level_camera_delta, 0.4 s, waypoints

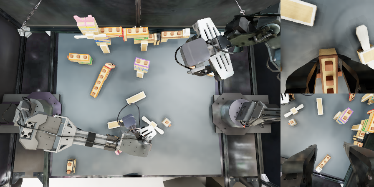R 150 476 145, -39 92 -7, -39 -9 92, 48. L 6 828 -102, -8 99 15, 86 0 51, 31. Camera 850, 2 99 11, 100 -2 0

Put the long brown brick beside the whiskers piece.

R500500500500500500501 L499502500500500500518
